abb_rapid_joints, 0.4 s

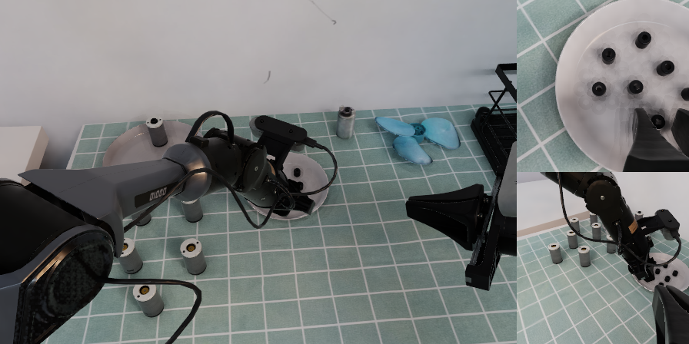R joints 4 82 -30 -78 -54 45, 297 -121 193, 50 81 -32, 85 -53 -1, 0. L joints -30 126 -90 0 27 1, 455 21 22, 42 -26 -87, -54 -84 -1, 22. Camera 18 36 566, 67 3 -74, -1 -100 -5
T_ROB_R: MoveAbsJ [4.0,81.8,-30.2,-78.0,-54.4,45.1], vmax, fine, tool0;
T_ROB_R: g_MoveTo 0.0;
T_ROB_L: MoveAbsJ [-29.6,126.0,-90.0,0.2,26.7,0.6], vmax, fine, tool0;
T_ROB_L: g_MoveTo 22.5;

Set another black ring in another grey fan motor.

T_ROB_L: MoveAbsJ [-29.6,126.2,-89.8,0.1,26.2,0.6], vmax, fine, tool0;
T_ROB_L: g_MoveTo 5.4;
